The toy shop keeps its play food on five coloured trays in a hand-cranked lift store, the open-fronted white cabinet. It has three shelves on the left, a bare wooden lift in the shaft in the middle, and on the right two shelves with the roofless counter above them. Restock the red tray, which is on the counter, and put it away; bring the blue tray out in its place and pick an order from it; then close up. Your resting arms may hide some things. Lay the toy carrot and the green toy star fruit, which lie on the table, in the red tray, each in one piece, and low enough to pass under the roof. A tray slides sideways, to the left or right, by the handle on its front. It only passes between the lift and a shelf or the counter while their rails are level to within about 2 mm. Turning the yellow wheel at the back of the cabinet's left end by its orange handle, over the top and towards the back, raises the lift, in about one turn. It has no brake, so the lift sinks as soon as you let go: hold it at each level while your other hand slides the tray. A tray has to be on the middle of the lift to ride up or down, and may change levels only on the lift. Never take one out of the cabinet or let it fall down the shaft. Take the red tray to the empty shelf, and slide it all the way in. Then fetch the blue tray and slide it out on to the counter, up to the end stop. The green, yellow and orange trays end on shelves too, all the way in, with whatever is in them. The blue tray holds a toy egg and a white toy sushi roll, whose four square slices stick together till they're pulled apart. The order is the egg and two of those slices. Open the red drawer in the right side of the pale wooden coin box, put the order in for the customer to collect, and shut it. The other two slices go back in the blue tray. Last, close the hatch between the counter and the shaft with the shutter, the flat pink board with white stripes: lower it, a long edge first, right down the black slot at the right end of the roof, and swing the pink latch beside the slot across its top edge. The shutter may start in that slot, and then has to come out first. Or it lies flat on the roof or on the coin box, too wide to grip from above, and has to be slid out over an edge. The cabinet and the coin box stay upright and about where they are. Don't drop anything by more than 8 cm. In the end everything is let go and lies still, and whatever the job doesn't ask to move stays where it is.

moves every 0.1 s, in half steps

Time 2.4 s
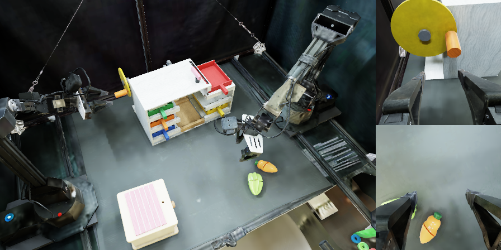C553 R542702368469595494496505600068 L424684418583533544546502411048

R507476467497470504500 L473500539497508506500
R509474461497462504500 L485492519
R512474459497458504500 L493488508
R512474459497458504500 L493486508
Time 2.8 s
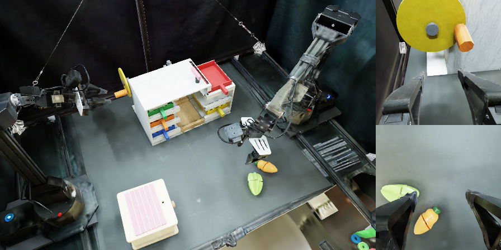C553 R545701364472595489472503596068 L422686421584536541543502410048

R512474459497458504500 L493484508
R514474458496458502500 L493484508
R514474458496458502500 L493484508
R514474458497460504500 L491486509
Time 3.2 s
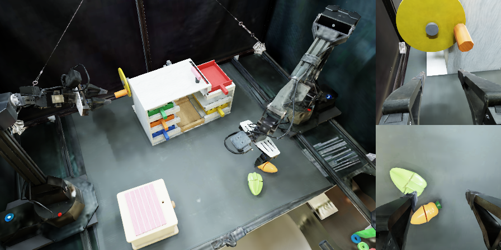C553 R548699359477596484447502585068 L422686421584536541543502410048

R515478460499458503500 L493484508
R515480460498458501500 L495486507
R514484463498458501500 L497488506
R514486463498460501500 L495486507
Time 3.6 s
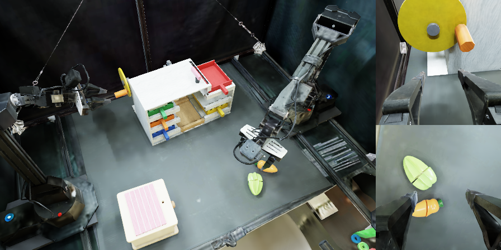C553 R552698355483597480426500567068 L422686421584536541543502410048

R514488463498458501500 L497488506
R514488463497458499500 L497488506
R512490464497458499500 L497488506
R512492467497460499500 L497488506
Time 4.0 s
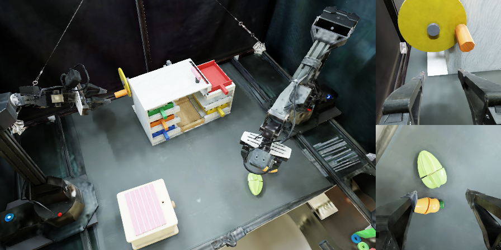C553 R555699352490597478410500543068 L422686421584536541543502410048

R507490471496476500500 L495488507
R505492475496478500500 L497488506
R505492475496474502500 L497488506
R504494473496474502500 L496488505
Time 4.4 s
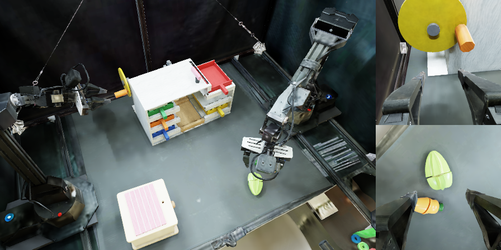C553 R556700350494597478404501527068 L422686421584536541543502410048

R503496476496474502500 L497488506
R503498476496474500500 L497488506
R504498478497474499500 L496490505
R499494480496484500500 L497488506
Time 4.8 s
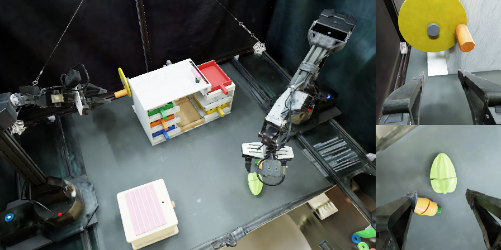C553 R558701348499598478401501511068 L422685421584536541543502410048

R495488482494494501500 L497488506
R494488485 L497488506
R492486486 L497490506
R493488488 L497490506
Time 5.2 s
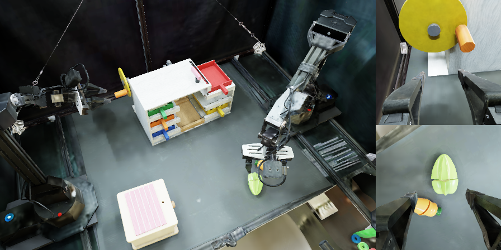C553 R558701348500597478400502509068 L422685421584536541543502410048

R493488488 L497488504
R493488488 L497492504
R492488486 L496490505
R492486486 L496490505
R493488488 L497492504
R492486486 L496490505
R492488486 L497492504
R492488486 L497490504
R493488488 L496490505
R493488488 L496490505
R493488488 L497492504
R492488486 L497492504
R493488488 L497492504
R493488488 L496490505
R492486486 L497490504
R493488488 L496490505
R493488488 L496492502
R493490488 L496492502
R493488488 L497492504
R493488488 L497492504
R492486486 L496490502
R485514476495496503500 L497490504
R475540466493488504500 L497492504
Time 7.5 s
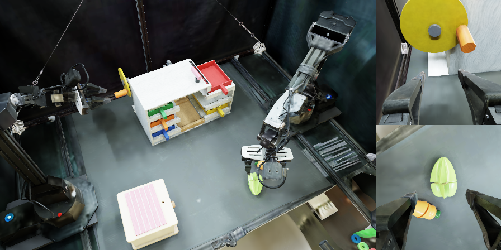C553 R557704346500597477400501506068 L422685421584535541544502410048

R476534472493490504500 L498492501
R484534479495496503500 L497492504
R487538484 L497492504
R491542487 L498492501
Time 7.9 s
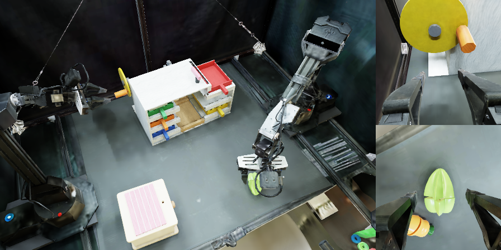C553 R555711342500597475400500502068 L422685421584535541544502410048

R498544492 L498492501
R501528497499502498494 L496492502
R503514501501502497494 L497492504
R503504501500502500487 L496492502
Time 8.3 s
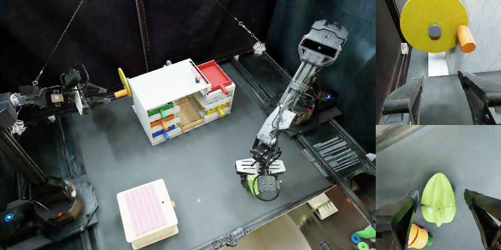C553 R555716342500597475400500502061 L422685421584535541544502410048

R502500499500502500487 L498492501
R502500499500500500487 L498492501
R502498499500500500487 L497492504
R504500500500500500487 L496492502
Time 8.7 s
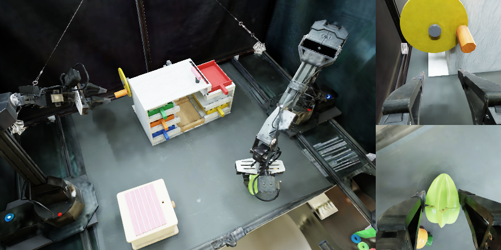C553 R554716342500597475400500502043 L422685421584535541544502410048

R502498499498502501487 L498492501
R504498498499502498487 L498492501
R504498498499502498487 L497492504
R504498498499502498494 L497492504
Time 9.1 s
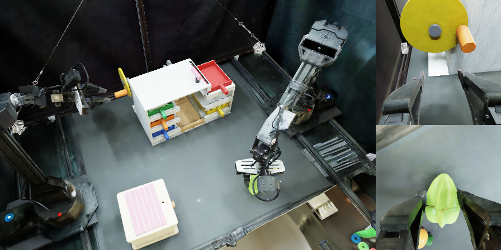C553 R555716342500597475400500502040 L422685421584535541544502410048

R502498499498502501494 L498492501
R500472500498502501494 L498492501
R497448504498502501504 L497492504
R498428505 L498492501
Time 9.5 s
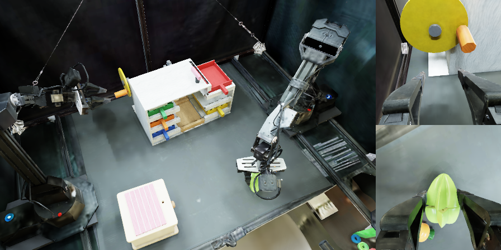C553 R556713343501597477400501501041 L422685421584535541544502410048

R491416500493502504500 L499492503
R490440498493502504500 L498492501
R489462497495504503500 L497490504
R488476495495504503500 L497492504
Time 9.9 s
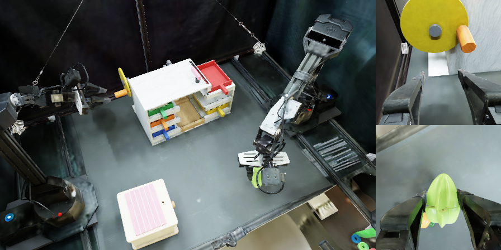C553 R556706344501597477400501500041 L422685421584535541544502410048

R490480494495504503500 L497492504
R492482493495504503500 L498492501
R490480494495504503500 L498492501
R492480493495504503500 L497492504
R492480493495504503500 L496492502
R490482494495504503500 L498492501
R490482494495504503500 L499492503
R490480494495502503500 L498492501
R489482492495504503500 L498492501
R492482493495504503500 L499492503
R492482493495502503500 L497492504
R490482494495502503500 L498492501
R489482492495504503500 L497492504
R489480492495504503500 L496492502
R489482492495504503500 L498492501
R492482493495502503500 L498492501
R492484493495502503500 L498492501
R490482494495504503500 L498492501
R492482493495504503500 L496492502
R492482493495502503500 L498492501
R492482493495502503500 L497492504
R490482494495504503500 L499492503
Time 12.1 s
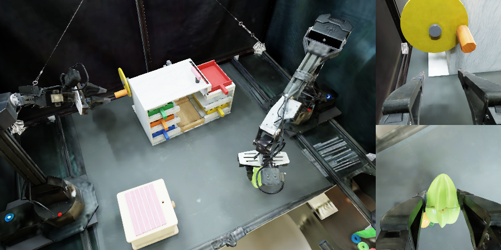C553 R556706344501597477400501501040 L422685421584535541544502410048

R483468518495510503500 L496492502
R474456545496516502504 L498492501
R470448566497520499504 L498492501
R481466549499516498500 L498492501
